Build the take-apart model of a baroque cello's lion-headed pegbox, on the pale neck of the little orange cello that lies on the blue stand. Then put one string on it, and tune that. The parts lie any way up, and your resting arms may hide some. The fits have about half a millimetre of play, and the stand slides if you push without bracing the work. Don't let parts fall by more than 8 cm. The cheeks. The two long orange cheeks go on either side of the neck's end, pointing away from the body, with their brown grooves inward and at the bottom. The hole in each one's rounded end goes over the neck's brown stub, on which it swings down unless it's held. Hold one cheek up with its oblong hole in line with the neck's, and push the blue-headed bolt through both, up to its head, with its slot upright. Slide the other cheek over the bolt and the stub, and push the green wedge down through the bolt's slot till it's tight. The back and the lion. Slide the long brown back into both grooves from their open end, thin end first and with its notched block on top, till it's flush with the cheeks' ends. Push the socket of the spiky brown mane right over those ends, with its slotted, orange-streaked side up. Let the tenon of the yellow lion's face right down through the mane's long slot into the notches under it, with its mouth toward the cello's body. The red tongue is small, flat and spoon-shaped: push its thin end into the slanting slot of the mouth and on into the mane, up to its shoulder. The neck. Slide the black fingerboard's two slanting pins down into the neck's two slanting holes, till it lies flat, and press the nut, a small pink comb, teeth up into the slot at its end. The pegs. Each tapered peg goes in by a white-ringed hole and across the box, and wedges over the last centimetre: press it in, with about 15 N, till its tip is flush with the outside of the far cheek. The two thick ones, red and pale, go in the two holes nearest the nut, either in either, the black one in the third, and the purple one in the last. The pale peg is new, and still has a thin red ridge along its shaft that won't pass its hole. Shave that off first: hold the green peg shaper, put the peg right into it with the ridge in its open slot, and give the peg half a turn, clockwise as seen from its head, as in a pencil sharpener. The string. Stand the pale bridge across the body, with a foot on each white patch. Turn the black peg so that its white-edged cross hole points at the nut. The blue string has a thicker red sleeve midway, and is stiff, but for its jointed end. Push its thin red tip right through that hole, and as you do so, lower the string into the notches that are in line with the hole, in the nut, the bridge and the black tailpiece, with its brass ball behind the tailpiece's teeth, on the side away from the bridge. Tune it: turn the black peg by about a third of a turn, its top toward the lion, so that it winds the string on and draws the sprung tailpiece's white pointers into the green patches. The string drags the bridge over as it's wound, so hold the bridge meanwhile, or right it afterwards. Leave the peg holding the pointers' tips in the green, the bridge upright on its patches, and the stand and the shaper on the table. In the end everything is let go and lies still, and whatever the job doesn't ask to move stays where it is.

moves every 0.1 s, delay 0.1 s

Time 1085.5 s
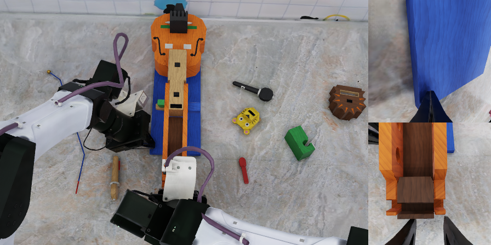C562 R500692312503579562600500496026 L487707345560580499580440498000

R490503505498497501500 L450576448477497530500
R490503505498497501500 L450577448476497530500
R490503504498498501500 L450578447476497530500
R490503504498498501500 L450578447476497530500
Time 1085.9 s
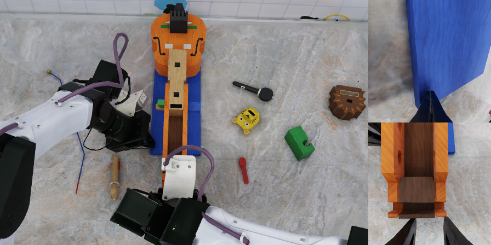C562 R499692312502579561600500497026 L487707345560580499580440498000

R490503504 L450577448476497530500
R494504503 L450578447476497530500
R497502503 L450577447476497530500
R499500503 L450577448477497530500
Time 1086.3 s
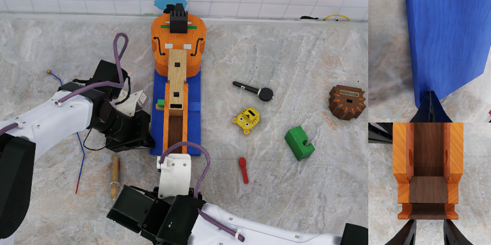C562 R498693313501580559600500499026 L487707345560580499580440498000

R499499503 L450577447476497530500
R499499502 L450578447476497530500
R499499502 L450578447476497530500
R500499502 L450578447476497530500
R500499502 L450578447476497530500
R500499502 L450578447476497530500
R500499502 L450578447476497530500
R500498502 L450578447476497530500
R500499502 L450577448476497530500
R500499502 L450577448476497530500
R500499502 L450577448476497530500
R500499502 L450577448477497530500
R500499502 L450577448477497530500
L450577448476497530500
R500499502 L450578447476497530500
L469557464483498518500
L488534481490499506500
L497518489495500501500
L505501495499501495500
R503500489499500498500 L497492497499500498500
R507501477498500496500 L490482497499500500500
R512487471497499495540 L488475500
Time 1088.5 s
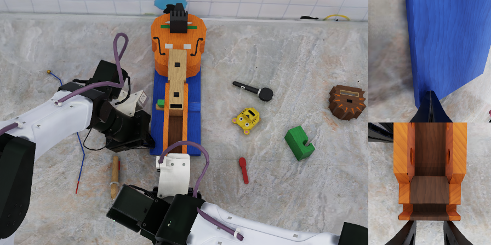C562 R497693313501580559600500498026 L487707344560580498580440498000

R517475467495498494540 L489468504502500500500
R537463473491497495540 L491470507504499499500
R556454480488497496527 L492476506504498499500
R571458489486496497518 L494480504504498499500
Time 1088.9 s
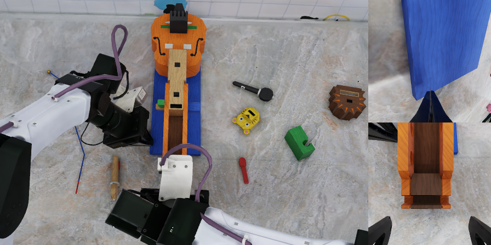C562 R501682311499579562600503497087 L486703345559581496581441497000

R581472495483495495505 L495482505504498498500
R582494499480493492500 L495482506504498498500
R576506500479490492500 L495482506504498498500
R570514504479489494500 L495482506504498498500
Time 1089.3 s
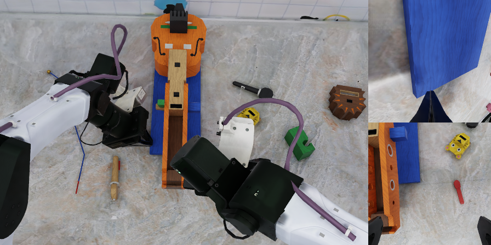C562 R527669323502581559599505489091 L486703344559581496581441498000

R564517507480488497500 L495481506504498498500
R557520511480489499500 L496483505504498498500
R551523515482488501500 L498488503503499499500
R544526519483489503500 L499495501
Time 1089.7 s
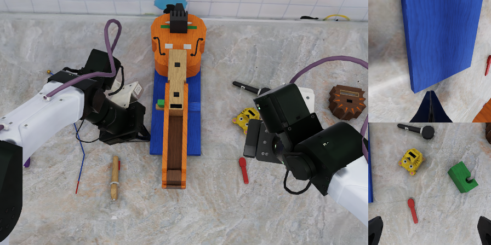C562 R554671334510586550599498484091 L484698346560580501580440496000

R539527526485489505500
R534525531487490507500 L500504499
R532524533489490508500 L500504499
R531525534489491509500 L500503499
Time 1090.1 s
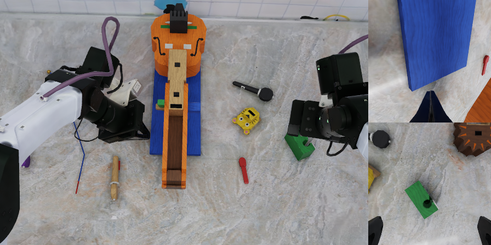C562 R576679347513591539598494480091 L484698346560580501580440496000

R530528533489492509500 L500503499
R528529531489493510500 L500503499
R525530529489494510500 L500503499
R516526522490494510500 L500503499
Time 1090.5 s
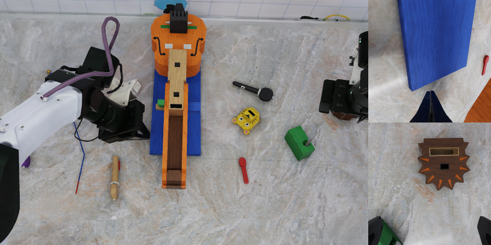C562 R596688363515593533597493477091 L484698346560580501580440496000

R509524515490494511500 L500503499
R497520504490494511500 L500503499
R490516499491494511500 L500503499
R481513491491494512500 L500503499
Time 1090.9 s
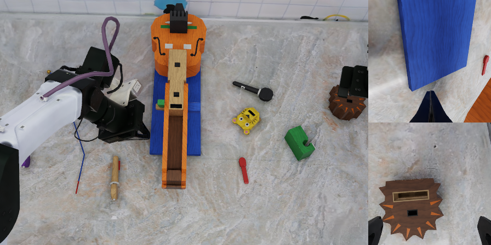C562 R607693372516593532597492475091 L484698346560580501580440496000

R475511487491494512500 L500503499
R472510485491494512500 L500503499
R471510484491494512500 L500503499
R471510484491494512500 L500503499
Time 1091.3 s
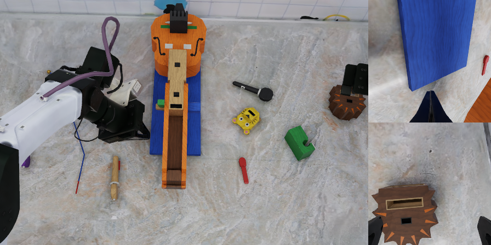C562 R608693372515594531597493475091 L484698346560580501580440496000

R471511484492494512500 L500503499
R474509486492494510500 L500503499
R478508488494495509500 L500503499
R484506490495497507500 L500503499
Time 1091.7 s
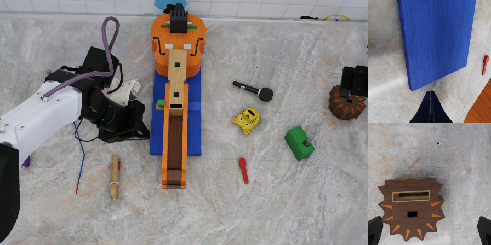C562 R605694370509596528598497478091 L484698346560580501580440496000

R488504494497498505500 L500503499
R492502497498499502500 L500503499
R495501498 L500503499
R499501500 L500503499
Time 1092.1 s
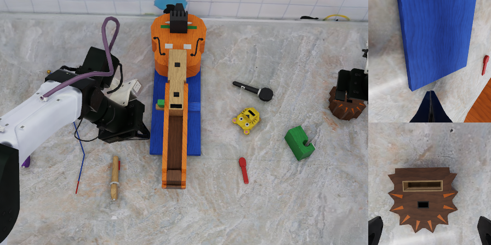C562 R601695369504597526598501480091 L484698346560580501580440496000

L500502499
R502500500 L500502499
R502500500 L500502499
R502500500
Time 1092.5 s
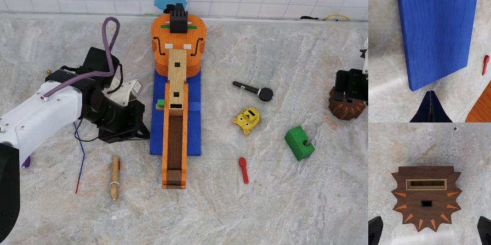C562 R601695369504597526598501480091 L484698346560580501580440496000

R502500500
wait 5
R499509506501499500500
R497518513
R497527515
R497531517
R498522516503499499500
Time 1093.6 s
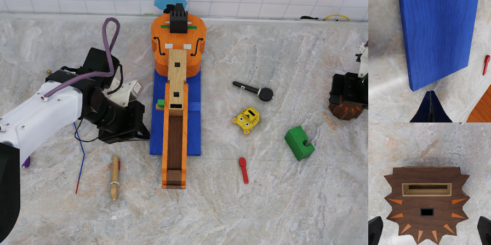C562 R601702370503597522598501481091 L484698346560580500580440496000

R499515514504499499500
R500513510
R500514508502500500500
R499512506
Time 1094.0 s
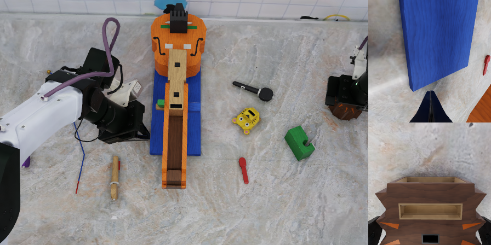C562 R601706372503597524598501481091 L484699346560580500580440496000

R499509506
R499504506
R499501506
R499501506
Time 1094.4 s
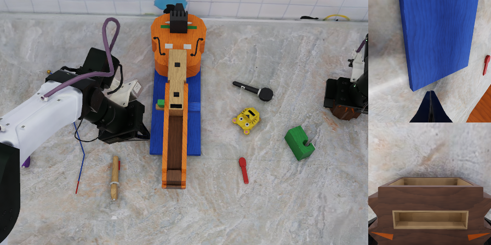C562 R601708372503597522598501481091 L484699346560580500580440496000

R499501506
R499502505
R499502503
R499502501
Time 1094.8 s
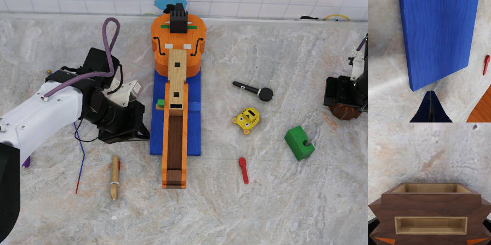C562 R601708373504597525598501482091 L484699346560580500580440496000

R499502500
R500502499
R500502499
hold
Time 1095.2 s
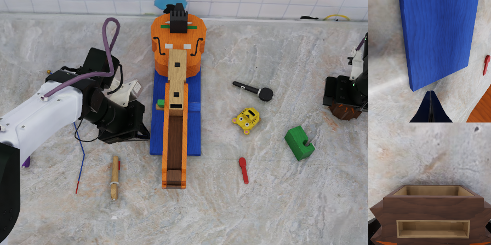C562 R601708373504597525598501481091 L484699346560580500580440496000

hold
hold
R500500499500500500460
R500500499500500500460
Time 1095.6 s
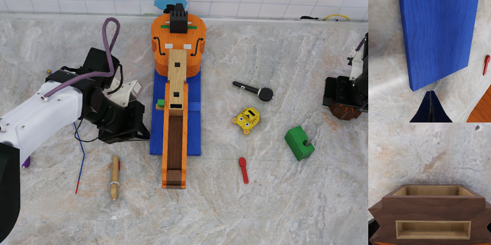C562 R601708373504597525598501481079 L484699346560580500580440496000

R500500499500499500460
R500500500500499500460
R500500499500500500460
hold
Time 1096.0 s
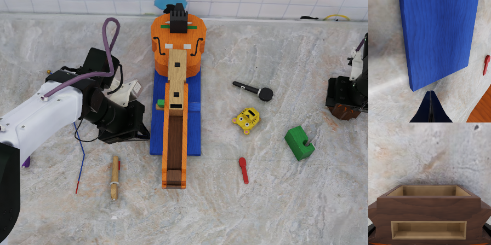C562 R601708373504597525598501481079 L484699346560580500580440496000

hold
R499488495498500500490
R498476491496499500490
R499466495498500500490
R500456501501500499490
R501460505503499499490
R501467504503499499490
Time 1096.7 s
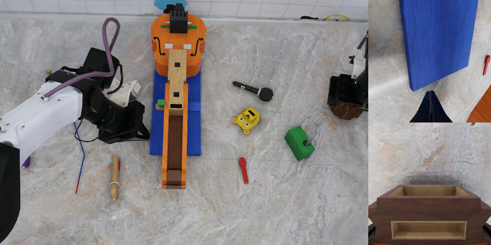C562 R601704373504597523598501481079 L484699346560580500580440496000

R500474501
R500476500
R501476502503499499490
R501476504504499499490
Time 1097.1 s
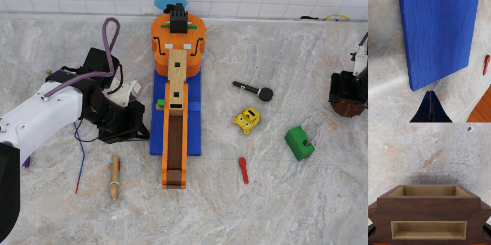C562 R600703372503598521598501481079 L484699346560580500580440496000

R501478504504500499490
R501481502503500499490
R500484501
R500488501
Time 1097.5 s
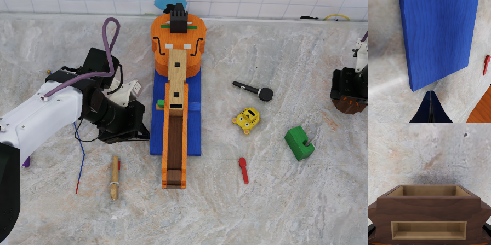C562 R601699373504597523598501481079 L484699346560580500580440496000

R500493501
hold
hold
R500502501
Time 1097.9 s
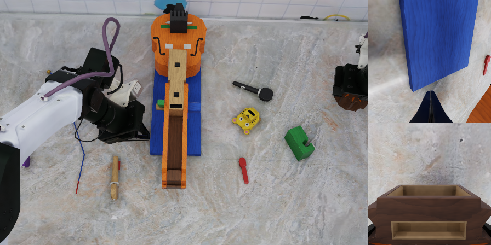C562 R601697373504597525598501481078 L484699346560580500580440496000

R500502501
R500502501
R500502500
R500502500
R500502500
R500502500
R500502500
R500502500
hold
R500502500
R500502500
R492497488502500500490 L505505499500500497500
R483493477504500500490 L511510498500500495500
R470488454504501500490 L513516498500500496500
R462479445507501500490 L516517501501500496500
R459476441508502499490 L515510502501501496500
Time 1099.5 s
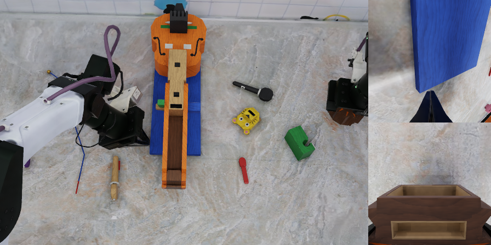C562 R589694355502597523599501485078 L485705344559580498580440499000

R459479441507504499490 L511504502501502496500
R460487441506505499490 L507498503502501496500
R460493440504506499490 L507495504502501496500
R459496439504508499490 L506495504502501496500
